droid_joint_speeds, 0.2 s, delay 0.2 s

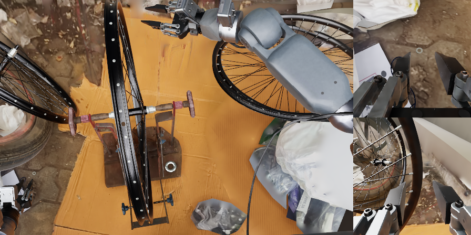R joints -6 68 -29 64 37 -3 -36, 674 127 471, 37 90 -23, 92 -33 22, 35. L joints 86 -55 -45 -61 -27 -2 28, 343 574 55, 77 0 -64, 0 -100 0, 30. Camera 109 83 1187, 36 -2 -93, -6 -100 0

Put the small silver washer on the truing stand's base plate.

[0.00, 0.00, 0.00, 0.00, 0.00, 0.00, 0.00, 0.65, -0.10, 0.00, 0.05, 0.10, 0.02, -0.02, 0.01, 0.71]
